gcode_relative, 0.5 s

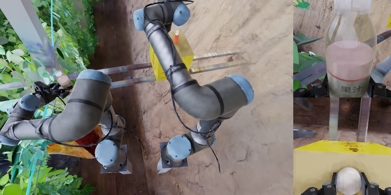R 549 -148 2034, 2 1 -100, 98 21 2, 40. L 415 450 1879, 77 -51 -37, -55 -83 0, 59. Camera -164 -15 2672, 50 -3 -87, -7 -100 -1

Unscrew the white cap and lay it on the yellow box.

T1 G91 G1 X-0.4 Y-0.2 Z0.2 A0.0 B-0.6 C0.0 S65.7
T2 G91 G1 X0.1 Y-0.2 Z-0.6 A-0.4 B-0.1 C0.0 S87.6
